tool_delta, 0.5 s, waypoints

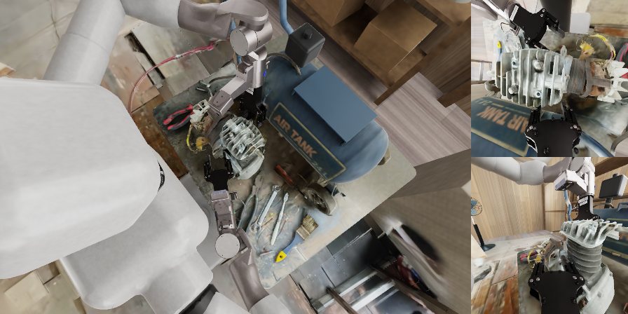R -59 736 200, -16 0 99, 99 2 16, 42. L 52 707 320, 3 94 -34, -72 26 64, 50. Camera 896, 0 96 27, 100 0 0

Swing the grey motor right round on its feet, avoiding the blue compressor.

R503530429500499500501 L507508434509499499499
